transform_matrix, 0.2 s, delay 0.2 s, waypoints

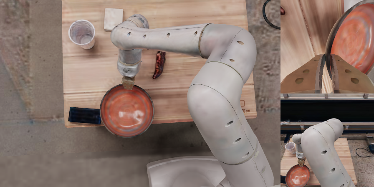R 458 214 101, -47 10 -88, -85 22 48, 8. Camera 258 187 1245, 14 -1 -99, -10 -99 0
matrix: -0.241 -0.851 -0.466 0.458 -0.971 0.218 0.103 0.214 0.013 0.477 -0.879 0.101; gripper: 0.008

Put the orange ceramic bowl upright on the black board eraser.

matrix: -0.342 -0.821 -0.457 0.452 -0.940 0.304 0.158 0.251 0.009 0.483 -0.875 0.100; gripper: 0.000
